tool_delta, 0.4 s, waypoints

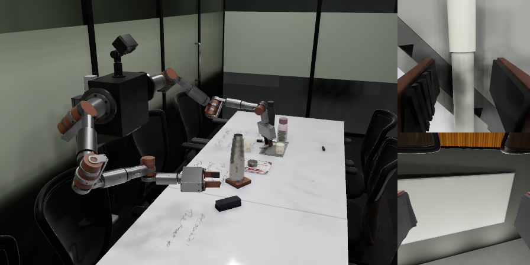R 75 693 1335, 100 0 -4, 4 -1 100, 72. L 473 912 2279, 22 97 10, 39 1 -92, 37. Camera 943, 0 34 94, 100 0 0

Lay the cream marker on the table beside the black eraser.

R501502500500500500500 L499501515500500500499
